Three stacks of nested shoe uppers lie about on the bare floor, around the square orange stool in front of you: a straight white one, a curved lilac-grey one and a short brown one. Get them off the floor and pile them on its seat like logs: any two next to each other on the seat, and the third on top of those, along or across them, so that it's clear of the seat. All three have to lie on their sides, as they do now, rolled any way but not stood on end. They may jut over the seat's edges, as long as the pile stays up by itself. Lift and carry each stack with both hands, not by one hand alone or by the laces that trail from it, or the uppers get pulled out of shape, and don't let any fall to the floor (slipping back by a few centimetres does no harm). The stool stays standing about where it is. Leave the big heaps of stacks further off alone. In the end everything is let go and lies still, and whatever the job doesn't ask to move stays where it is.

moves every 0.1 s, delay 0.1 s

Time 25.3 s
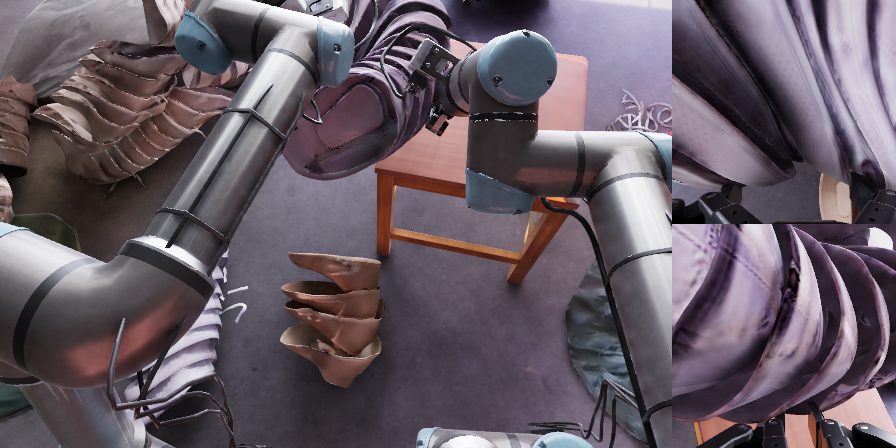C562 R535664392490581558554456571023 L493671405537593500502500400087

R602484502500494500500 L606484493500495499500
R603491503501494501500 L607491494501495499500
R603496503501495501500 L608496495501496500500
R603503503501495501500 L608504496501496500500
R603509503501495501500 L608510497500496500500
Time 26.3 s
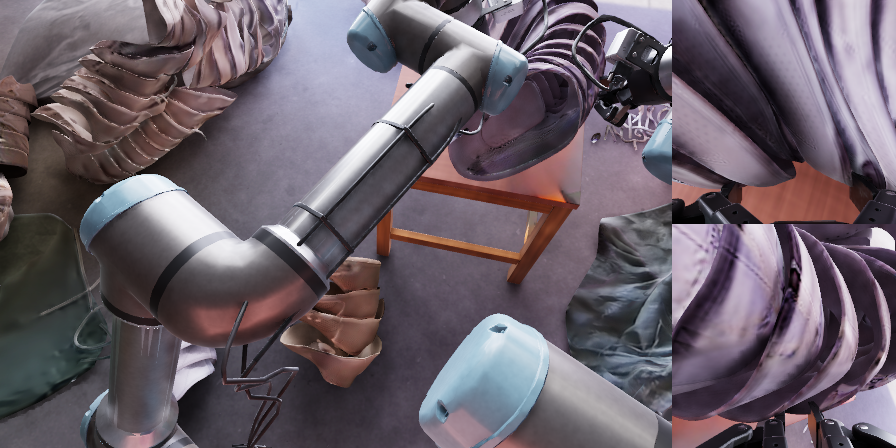C562 R598666392485581557548456576023 L554674402536593503511499401087

R562554500 L568553498
R542552500 L548550498
R527548500 L533546498
R515534500 L521533498
R507523500 L512522498
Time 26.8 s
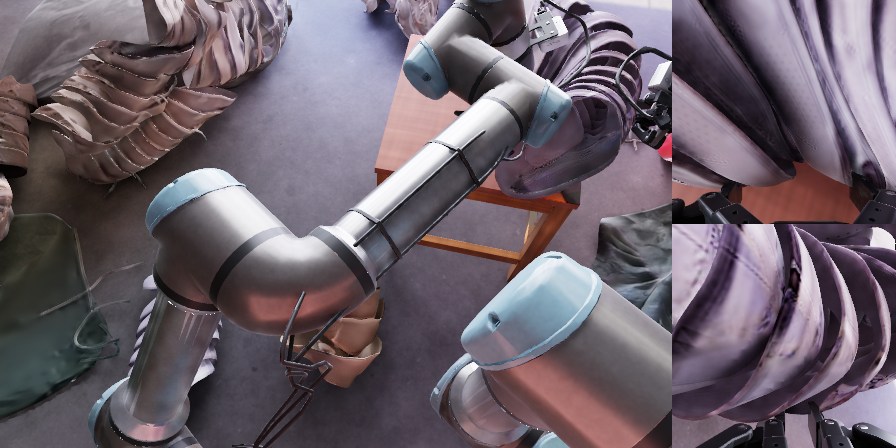C562 R616681392485581557547455576023 L572689401536593504511499401087

R502513500 L508512498
R499506500 L505506498
R498504500 L504503497
R498502500 L504502497
R498502500 L504501497
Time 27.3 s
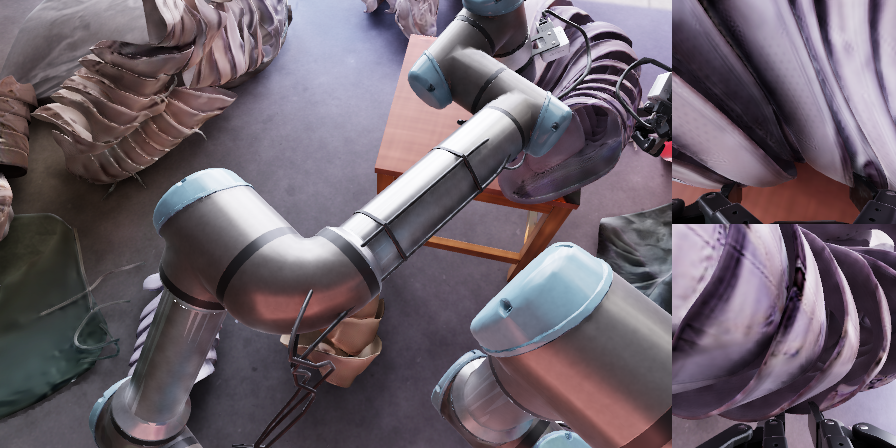C562 R617685392485581557547455576023 L574693401537593504511500401087

R498501500 L504501497
R498501499 L504501497
R497501499 L504500497
R497501500 L503500498
R497501500 L503500498
R497501500 L503500498
R497501500 L503500498
R497501500 L503500498
R502501497 L498500497
R507501494 L493500496
R512495491 L487495495
R516489488 L482487495
R515473486 L482470497
R512458485 L483456497
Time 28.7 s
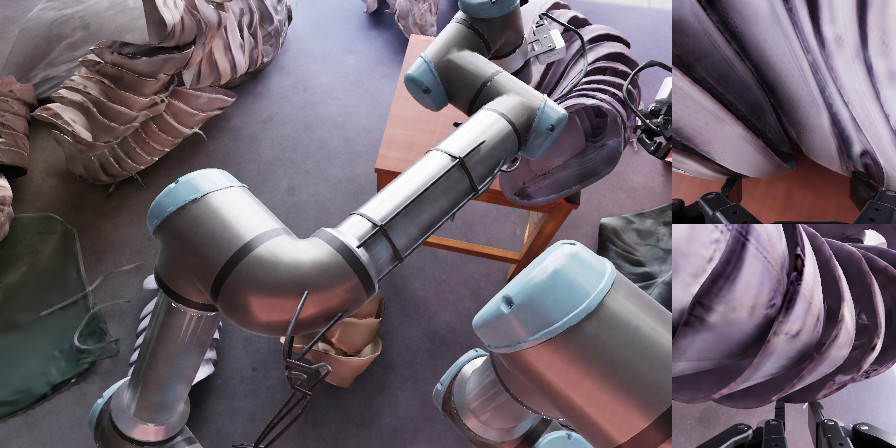C562 R620684390484581557547456576023 L572692400537593503511499401087

R509439483 L485437497
R507425481 L486421498
R506420480 L487416498
R505419480 L487415498
R504429483 L488425498
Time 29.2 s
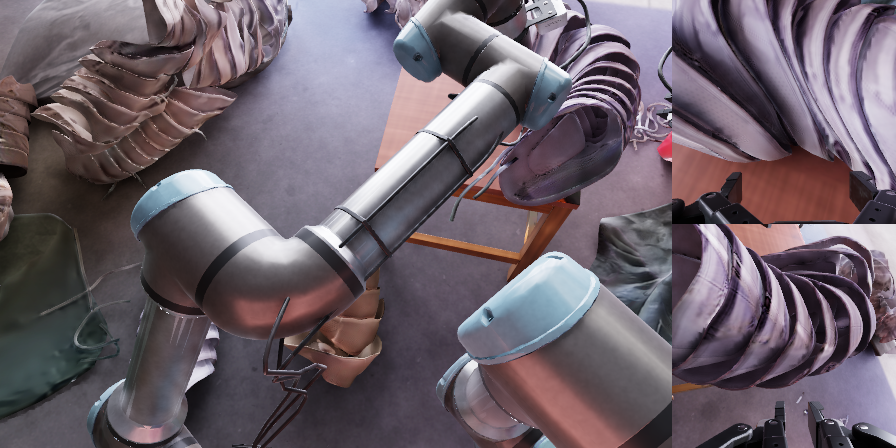C562 R623667385484581557547456576023 L568674400537593503511499401087

R503438485 L490435498
R501457489 L493456498
R500472493 L495473498
R500484496 L497485499
R500492498 L499493499
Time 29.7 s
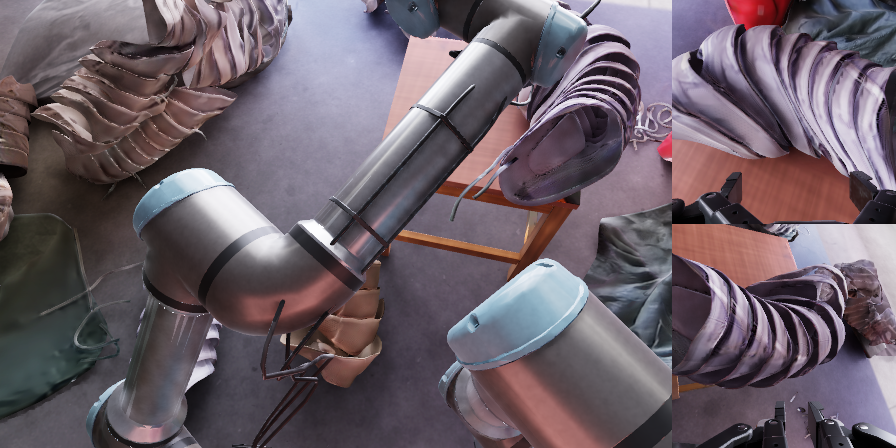C562 R624650381484581557547456576023 L565657400537593504511500401087

R500496499 L499497500
R499498499
hold
hold
hold
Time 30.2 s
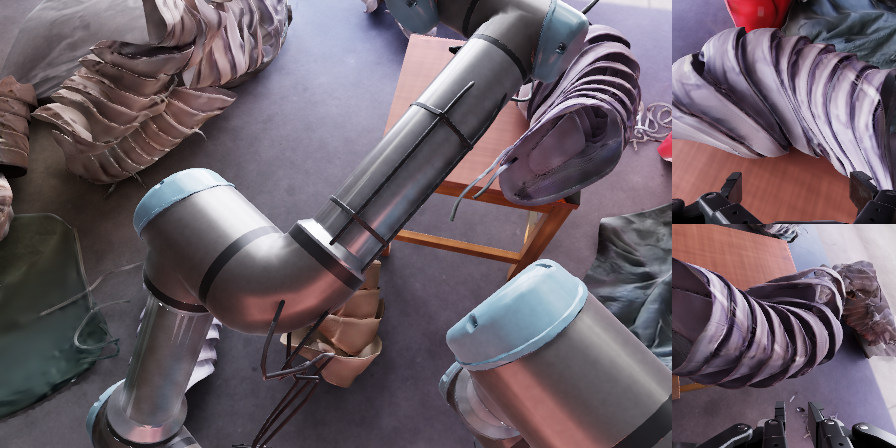C562 R624649380484581557547456576023 L564656400537593504511500401087

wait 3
R491502494 L492503496
R481504487 L484506492
R464509479500499501500 L467513486
R449515473499498501500 L453518481
R433522469499497501500 L437527477501500499500
R422529466498497501500 L426533473
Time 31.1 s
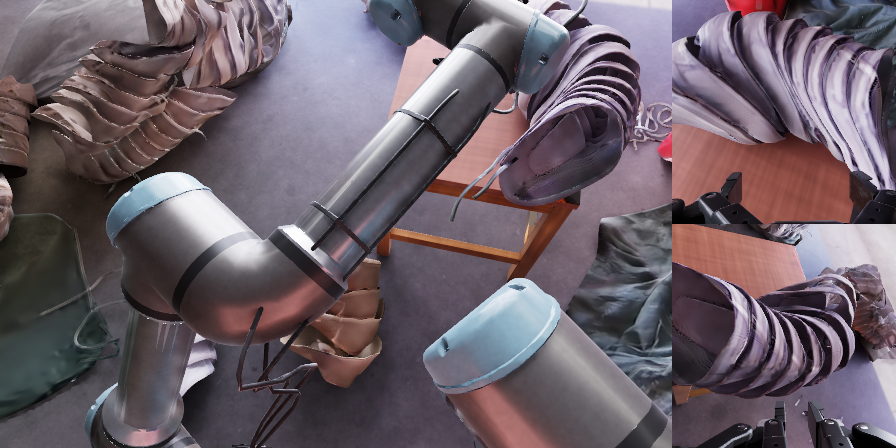C562 R616650376484581557547456577023 L558659397537593503510499401087

R414534465497496501500 L417537470501501498500
R410537465497496501500 L412540469
R408540466496496501500 L410542468
R408541467495495501500 L409542467500501498500
R408543468495494501500 L408543467
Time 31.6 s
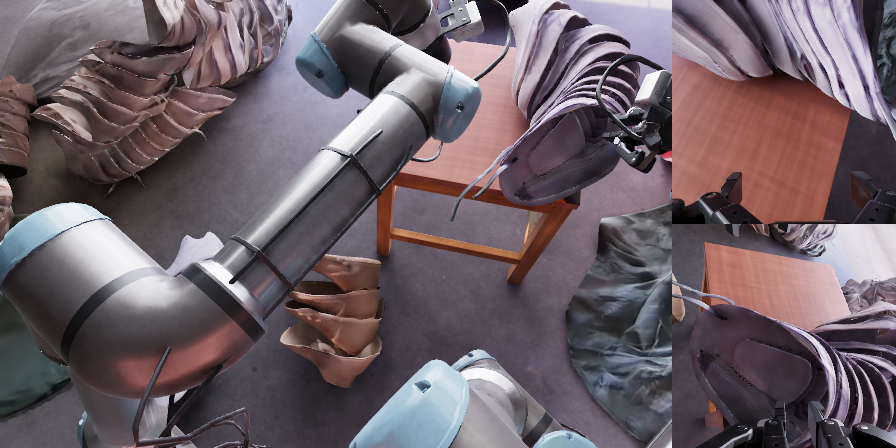C562 R590660367480582554544459580023 L533670390538592504510500400087

R408543469495494501500 L408543467500501497500
R408544470494493502500 L408543467500502497500
R408544471494493502500 L408543467500502497500
R408545472493493502500 L408543467501502498500
R408545472493492502500 L409543467501502498500
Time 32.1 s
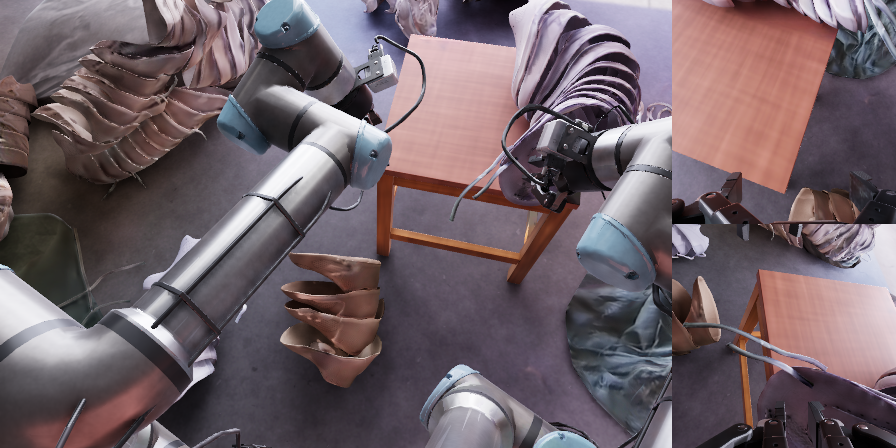C562 R562673359475585547540464585023 L505684381540591503508499400087

R408546473493492502500 L409542466
R408546473493492502500 L409542466500502497500
R408547474493491502500 L409542466500502497500
R408547474493491502500 L409542466500502497500
R409548475492491502500 L409542466501502497500
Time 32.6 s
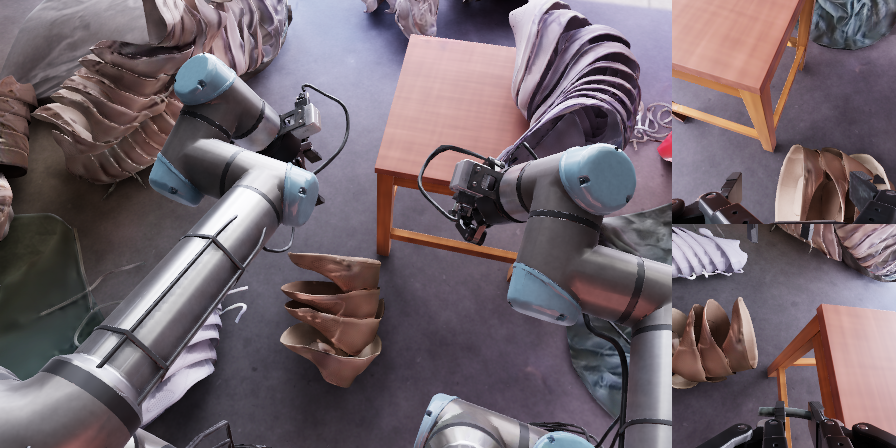C562 R534687352470587539533471590023 L477697372542591502506499400087

R409548475492491502500 L409542466501502497500
R409549476492491502500 L409542466
R409549476492491502500 L409542466
R409549477492491502500 L409541466500501498500
R409550477492491502500 L409541466500502498500
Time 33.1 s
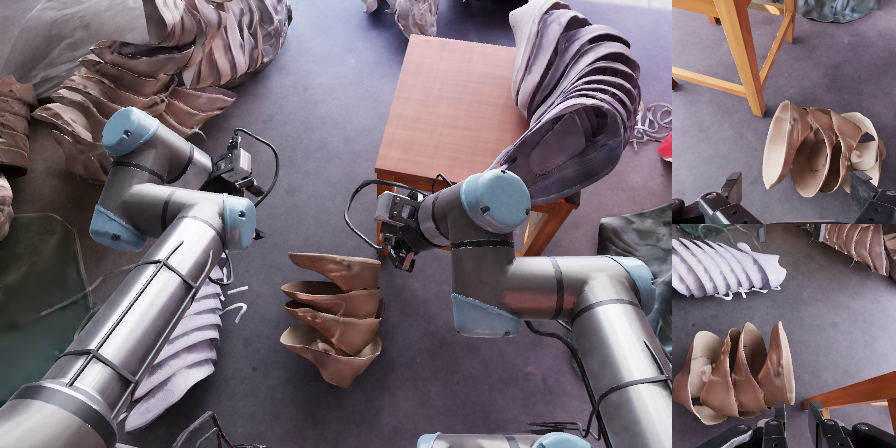C562 R506701346464589529525479595023 L449710363545589502504500400087

R409550478492491502500 L409541466500502497500
R409551478492491502500 L409542465500502497500
R409551479493491502500 L409542465500502497500
R409551480493491502500 L409542465
R409551481493492502500 L409542465
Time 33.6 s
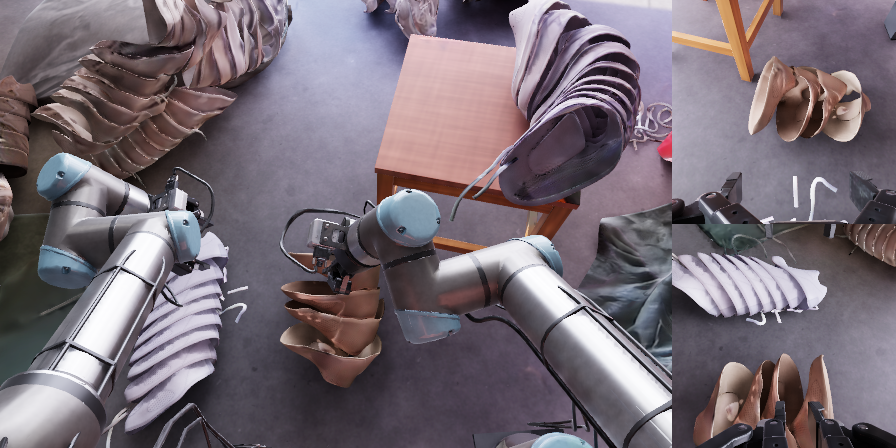C562 R479716340460590517516488598023 L421722354547588501503500400087

R409552482493492502500 L409543464500501498500
R409552482494493502500 L409543464
R409553483494493502500 L408542464500501498500
R409553483495493502500 L408542464
R409554484495494502500 L408542464
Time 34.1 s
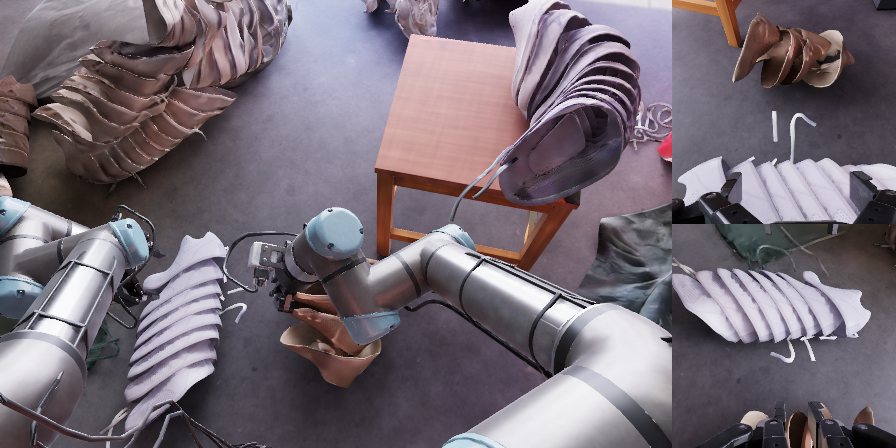C562 R451732335457590508508495600023 L393735344549587500501500400087

R414552485496495501500 L413540466500501499500
R419550486496496501500 L418538468
R431544489497497501500 L431533472
R441538491498498500500 L442529476
R459527494 L460520483
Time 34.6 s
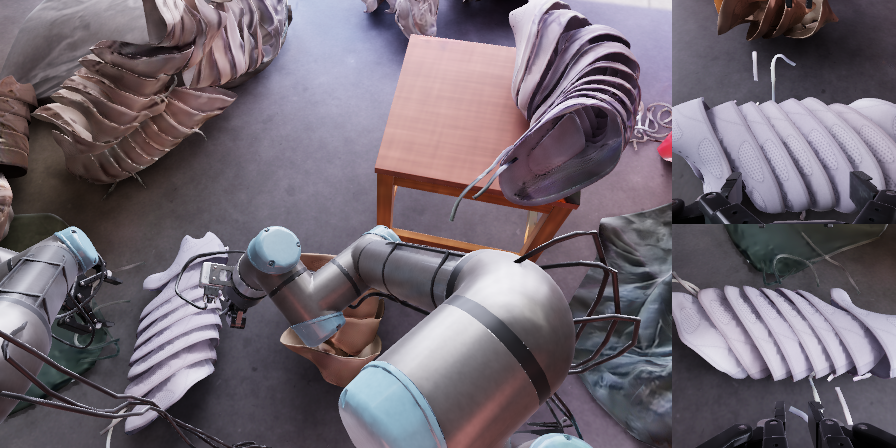C562 R426746332455589502503500600023 L368747335550587500501500400087

R474517496 L475513489
R486510498 L486507494
R493505499 L493503497
R496503500 L497501499
R498501500
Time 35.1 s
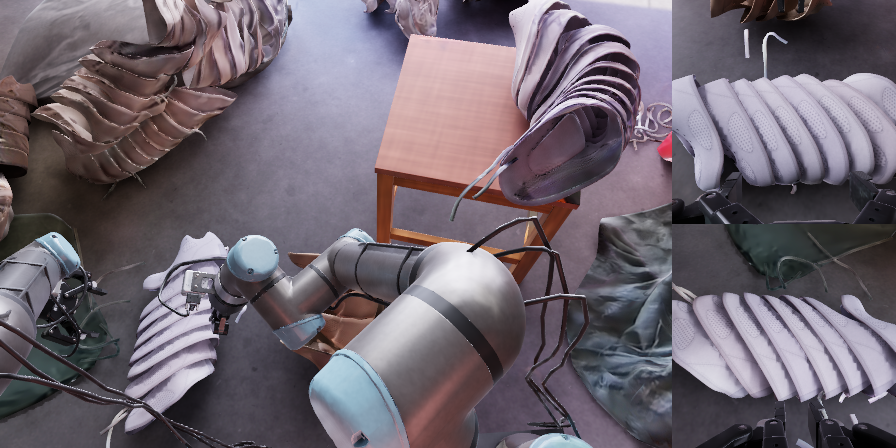C562 R418752331455589501502500600023 L360751332550587500501500400087

hold
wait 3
R499512500 L500512499
R498524500 L500525498
R497545499500499500500 L500546498
R497562499 L501563497
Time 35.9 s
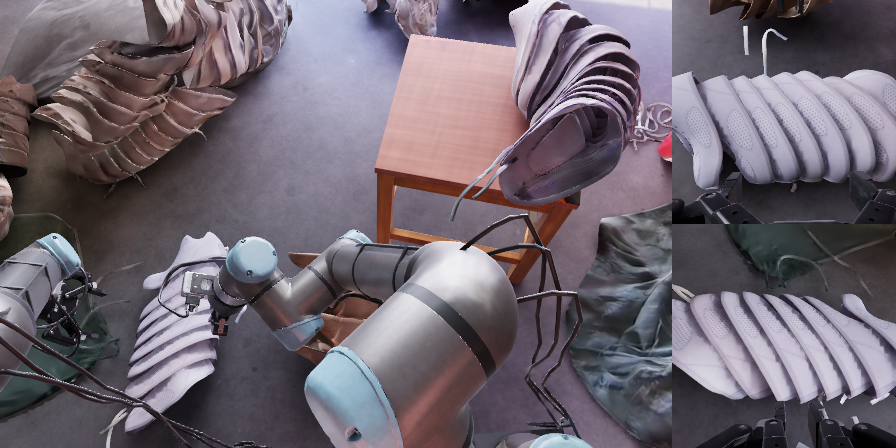C562 R418754331455589501502500600023 L359754332550587500501500400087

R497577499 L502578498
R498587499 L502588498
R498583499 L503585498
R499577499 L504578498
R496560499 L509561499
